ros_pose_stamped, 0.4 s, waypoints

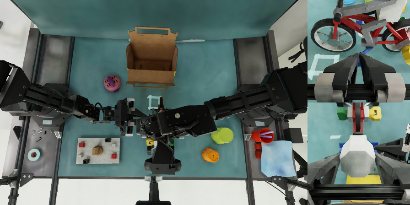R -117 -29 221, 0 -2 -100, 1 100 -2, 58. L -69 32 86, -1 -91 -41, -100 1 0, 0. Camera -152 -1 784, 21 0 -98, 0 -100 0
right_pose: {position: {x: -0.1168, y: -0.0295, z: 0.2209}, orientation: {x: 0.006, y: 1.000, z: -0.009, w: 0.001}}
right_gripper: {position: 0.0578}
left_pose: {position: {x: -0.0688, y: 0.0323, z: 0.0856}, orientation: {x: 0.594, y: -0.595, z: 0.380, w: 0.386}}
left_gripper: {position: 0.0000}

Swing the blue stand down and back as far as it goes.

right_gripper: {position: 0.0172}
left_pose: {position: {x: -0.0772, y: 0.0255, z: 0.0456}, orientation: {x: 0.593, y: -0.596, z: 0.380, w: 0.386}}
